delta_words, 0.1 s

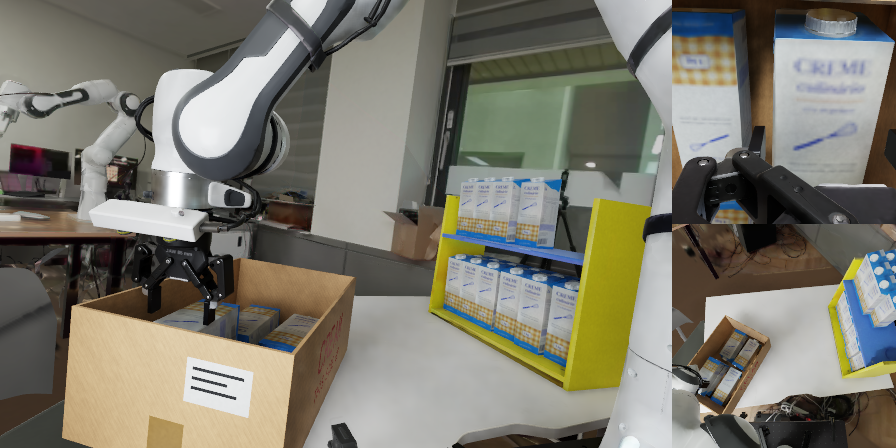R -207 204 518, 2 100 9, -98 0 19, 87. Camera 359, 1 7 100, 99 -12 0

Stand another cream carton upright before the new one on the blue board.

R left 7 down 17 away 10 tipaway 0 open 1
